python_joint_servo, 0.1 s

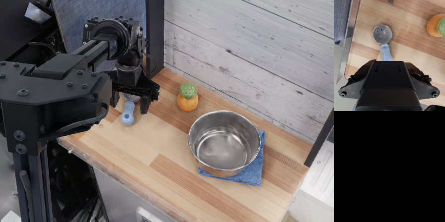R joints 27 24 6 6 57 2, 325 162 56, -4 2 -100, 36 -93 -3, 45. Camera 2 -150 625, 48 35 -80, 59 -81 0
arm.servo_j([0.463, 0.416, 0.100, 0.103, 0.998, 0.032])
arm.gripper.move(0.045)

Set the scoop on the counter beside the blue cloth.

arm.servo_j([0.489, 0.445, 0.092, 0.074, 0.967, -0.005])
arm.gripper.move(0.044)
